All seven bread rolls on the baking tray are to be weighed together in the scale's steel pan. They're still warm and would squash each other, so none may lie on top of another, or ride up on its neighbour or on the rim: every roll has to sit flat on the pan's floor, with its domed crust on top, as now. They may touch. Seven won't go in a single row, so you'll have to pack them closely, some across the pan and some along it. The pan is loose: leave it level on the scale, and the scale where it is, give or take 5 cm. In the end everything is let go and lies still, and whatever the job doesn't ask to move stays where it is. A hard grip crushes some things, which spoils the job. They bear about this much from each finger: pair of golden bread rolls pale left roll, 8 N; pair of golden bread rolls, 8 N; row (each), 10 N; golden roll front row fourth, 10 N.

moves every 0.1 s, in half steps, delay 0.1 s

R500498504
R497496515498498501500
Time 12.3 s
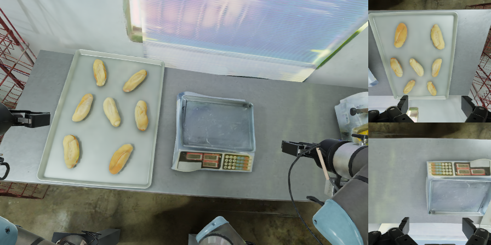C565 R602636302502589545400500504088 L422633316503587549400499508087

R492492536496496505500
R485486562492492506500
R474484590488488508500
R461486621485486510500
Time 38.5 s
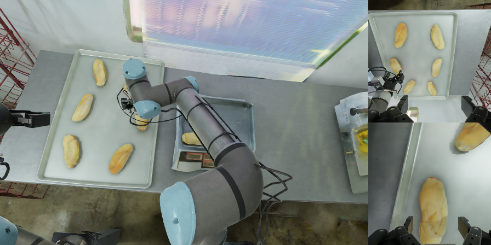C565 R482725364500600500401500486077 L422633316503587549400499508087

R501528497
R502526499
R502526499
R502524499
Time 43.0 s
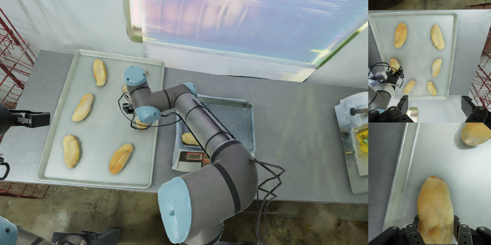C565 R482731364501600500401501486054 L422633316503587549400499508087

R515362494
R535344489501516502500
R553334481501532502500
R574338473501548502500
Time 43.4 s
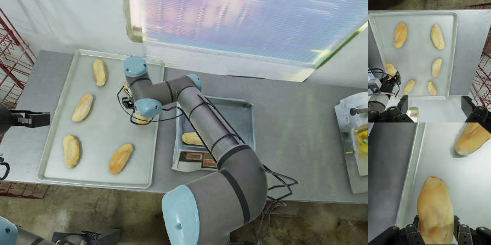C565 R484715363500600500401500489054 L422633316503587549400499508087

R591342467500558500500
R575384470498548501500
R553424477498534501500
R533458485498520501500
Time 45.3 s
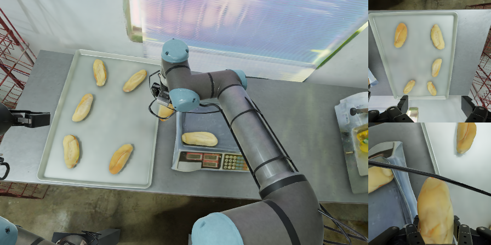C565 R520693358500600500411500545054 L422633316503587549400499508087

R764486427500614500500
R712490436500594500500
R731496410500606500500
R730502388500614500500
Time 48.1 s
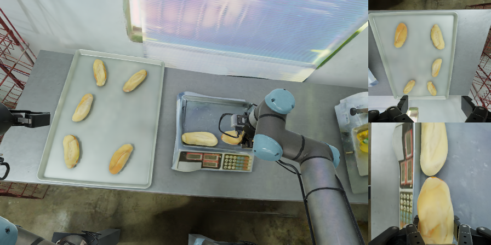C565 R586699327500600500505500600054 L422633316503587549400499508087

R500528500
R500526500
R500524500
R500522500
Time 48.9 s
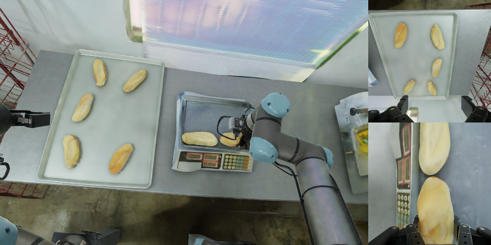C565 R586704327500600500505500600054 L422633316503587549400499508087

R499514498
R499512498
R499512498
R500510500
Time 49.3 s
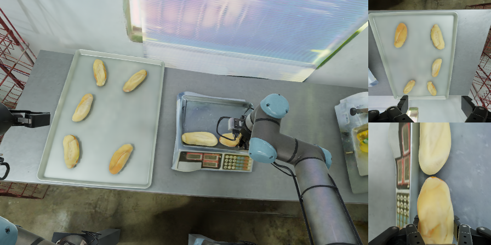C565 R586706327500600500505500600054 L422633316503587549400499508087

R500510500
R500510500
R500510500
R500510500
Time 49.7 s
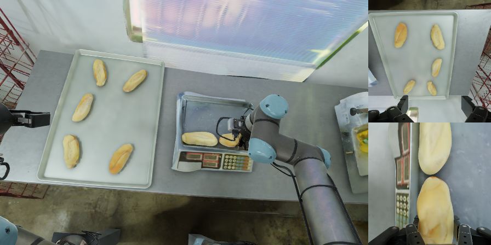C565 R586707327500600500505500600054 L422633316503587549400499508087

R500510500
R500510500
R500510500
R500510500
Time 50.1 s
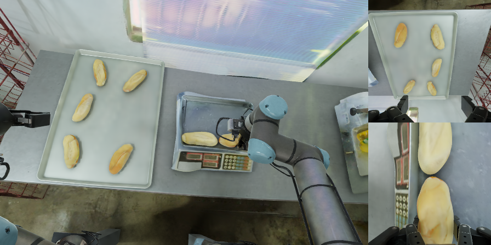C565 R586707327500600500505500600054 L422633316503587549400499508087

R500508500
R500508500
R499506498
R499504498
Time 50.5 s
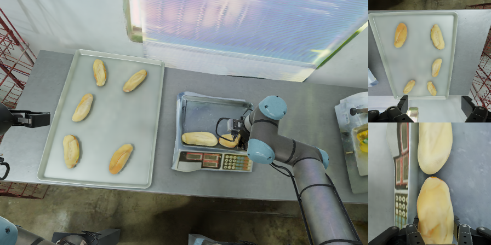C565 R586708327500600500505500600054 L422633316503587549400499508087

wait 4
R500500500500498500506
R500500500500498500505
R500492500500498500505
R500484500500500500506
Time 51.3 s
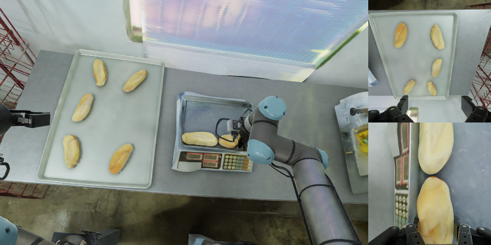C565 R586709327500600500504500600059 L422633316503587549400499508087

R500456500
R501428502
R485392501
R470362498
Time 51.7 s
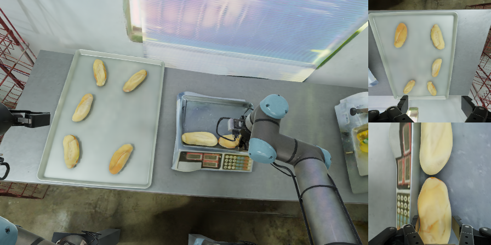C565 R586703327500600500504500600060 L422633316503587549400499508087

R438350494500484500500
R414346490500468500500
R387356486500454500500
R408394487500460500500
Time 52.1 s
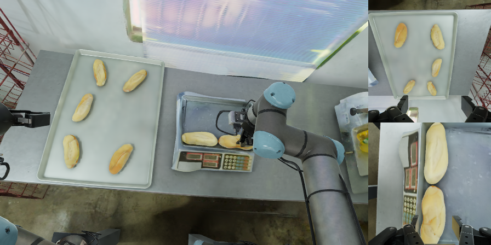C565 R578686326500600499497501600060 L422633316503587549400499508087

R395404484500454500500
R422434488500466500500
R444454493500476500500
R469472496501486502500
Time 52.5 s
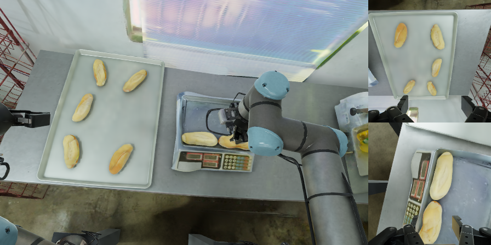C565 R567676325500600499480501598060 L422633316503587549400499508087

R485484497501492502500
R493490499
R496494500
R498494501
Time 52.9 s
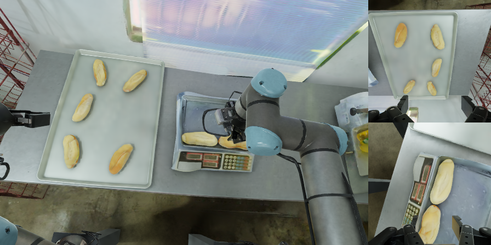C565 R565674324500600500476500597060 L422633316503587549400499508087

hold
hold
hold
hold
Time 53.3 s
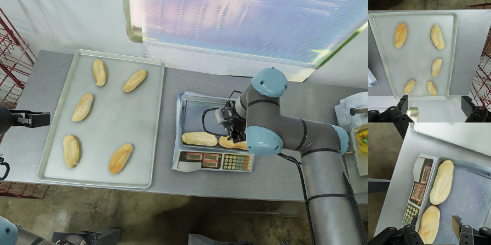C565 R565674325499600500476500597060 L422633316503587549400499508087

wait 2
R489508506499498498500
R449522519499488498500
R390544536499472498500
R317572551502452499500
R241600552502434499500
R277588539500444500500
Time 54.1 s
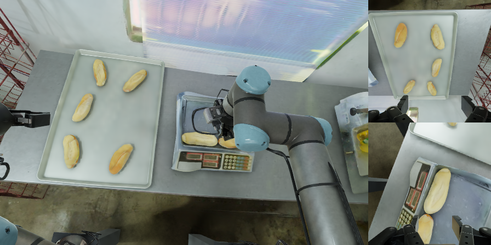C565 R550679329500600500464500593060 L422633316503587549400499508087

R228608519500434500500
R294584507500452500500
R243606482500442500500
R303584480500456500500
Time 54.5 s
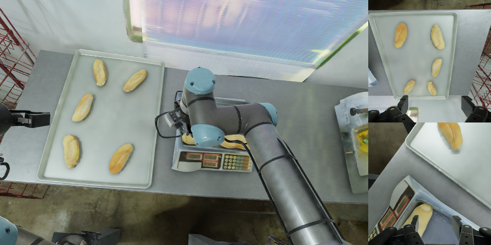C565 R521691332500600500442500582060 L422633316503587549400499508087

R253608452500444500500
R309584457500456500500
R269606428500448500500
R327582439500460500500
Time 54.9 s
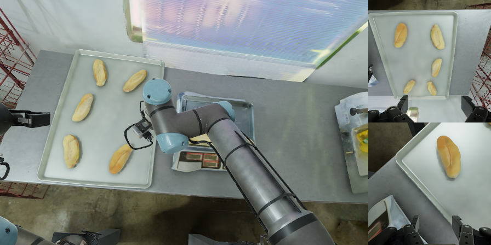C565 R495702328500600500427500568060 L422633316503587549400499508087

R304596417500456500500
R310596407500456500500
R335586412500462500500
R381564431500472500500
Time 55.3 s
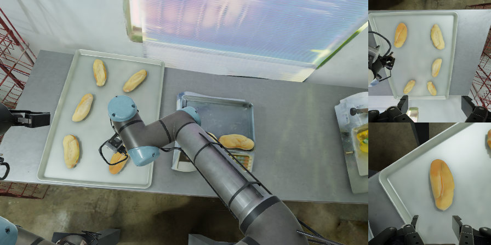C565 R472713318500600500416500554060 L422633316503587549400499508087

R427540454500482500500
R460522475500490500500
R480512488
R490506494
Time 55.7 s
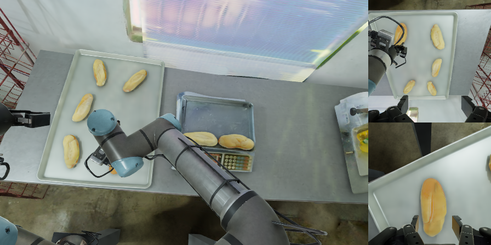C565 R464718313500600500412500548060 L422633316503587549400499508087

R494504497
R496502497
hold
hold
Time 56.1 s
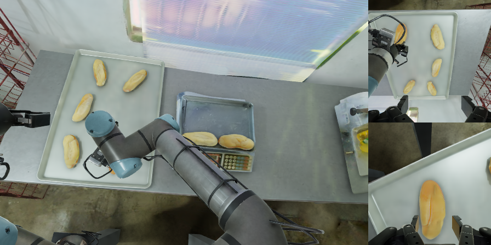C565 R463718312500600500412500547060 L422633316503587549400499508087

hold
hold
R503510501500500500521
R504518500500500500521
R506530499500500500521
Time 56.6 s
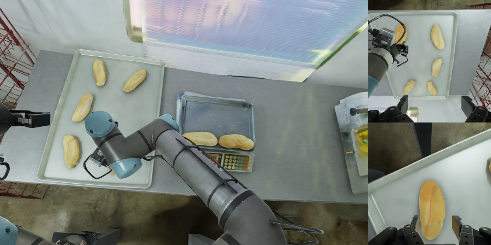C565 R463718312500600500412500547060 L422633316503587549400499508087

R507538496500500500521
R505534497500500500508
R505536497
R504534498
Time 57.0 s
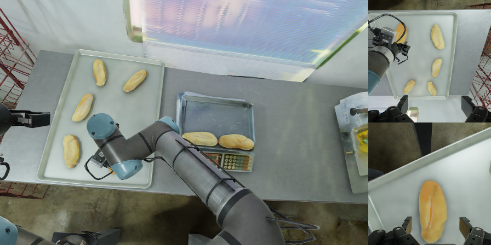C565 R463722312500600500412500547081 L422633316503587549400499508087

R504534498
R504532498
R504532498
R503530501
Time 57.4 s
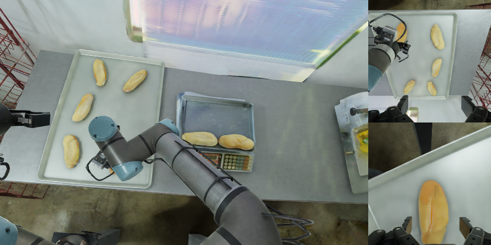C565 R463726312500600500412500547081 L422633316503587549400499508087

R503526501
R503524501
R503522501
R502520499
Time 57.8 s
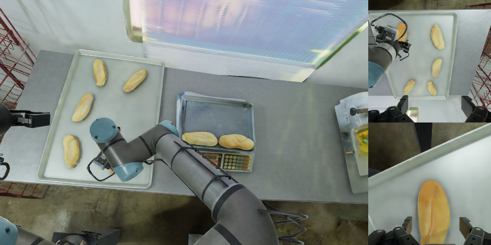C565 R463729312500600500412500547081 L422633316503587549400499508087

R504518498
R504518498
R504516498
R502514499
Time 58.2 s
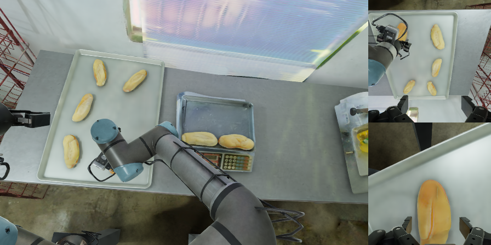C565 R463731312500600500412500547081 L422633316503587549400499508087

R502512499
R502512499
R502512499
R502512499
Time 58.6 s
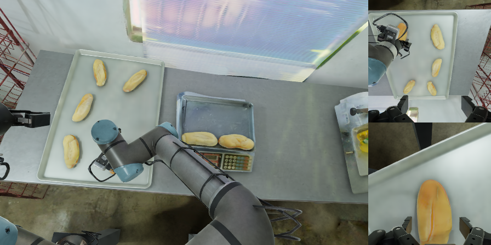C565 R463732312500600500412500547081 L422633316503587549400499508087

R502510499
R502510499
R502510499
R502510499
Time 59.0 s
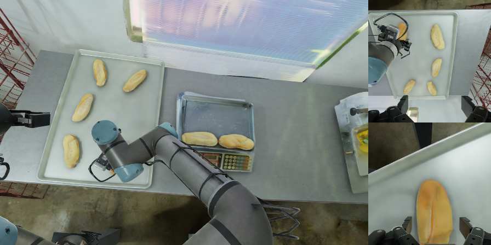C565 R463733312500600500412500547081 L422633316503587549400499508087

R504510498
R504510498
R504510498
R502508499
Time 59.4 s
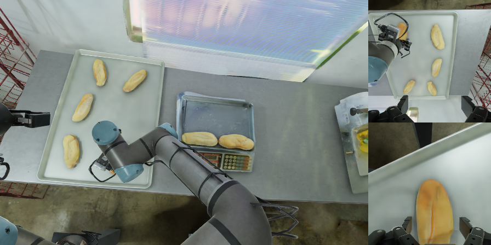C565 R463734312500600500412500547081 L422633316503587549400499508087

R502506499
R502504499
hold
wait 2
R502502499500500500475
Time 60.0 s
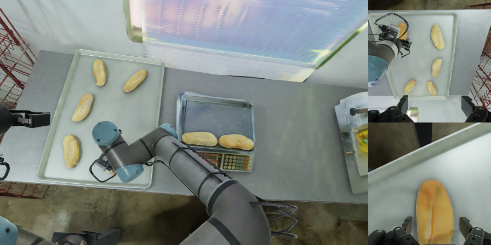C565 R463735312500600500412500547081 L422633316503587549400499508087

R503500501500500500475
R501500502500500500475
hold
R500500500500500500488
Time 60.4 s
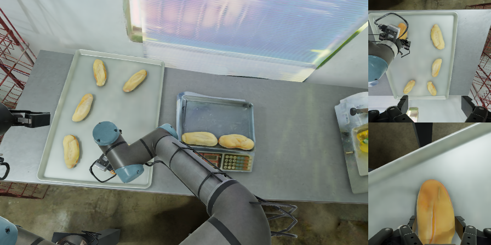C565 R463735312500600500412500547056 L422633316503587549400499508087

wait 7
R500490500
R500480500
R500452500
R499424503
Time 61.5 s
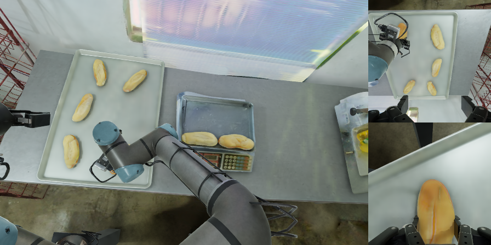C565 R464734312500600499412501547056 L422633316503587549400499508087

R513386507
R529358512
R557348520500484500500
R582344528500468500500
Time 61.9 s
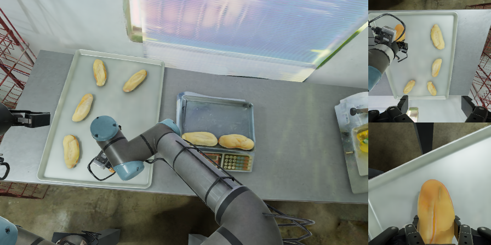C565 R466721312500600499411501546056 L422633316503587549400499508087

R571382524500470500500
R589392528501460502500
R603400534501454502500
R621398539501446502500
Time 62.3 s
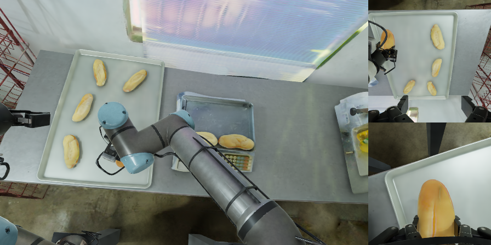C565 R476706316500600499406500533056 L422633316503587549400499508087

R638396541500440500500
R609420532500452500500
R576444521500466500500
R544468511502482499500
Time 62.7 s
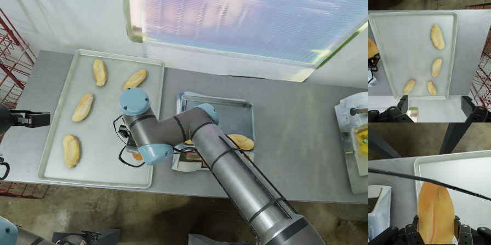C565 R490695320500600499401500511056 L422633316503587549400499508087

R523482506503490501500
R511490503
R505494502
R501496502
